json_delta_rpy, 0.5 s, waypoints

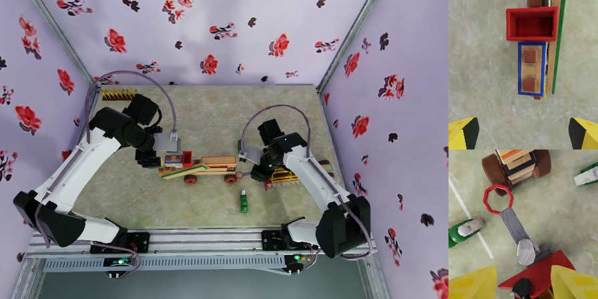R 227 -191 125, 11 23 -97, 92 -40 1, 41. L 254 147 222, 19 -23 -95, -98 -2 -19, 70. Camera -121 -44 912, 48 -3 -88, -2 -100 2

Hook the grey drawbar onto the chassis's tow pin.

{"right": {"position": {"x": 5.3, "y": 5.7, "z": -27.1}, "rotation": {"roll": -0.3, "pitch": 0.6, "yaw": -0.5}, "grip": 0.43}, "left": {"position": {"x": 1.8, "y": -1.0, "z": 2.9}, "rotation": {"roll": -0.4, "pitch": -0.6, "yaw": -0.1}}}
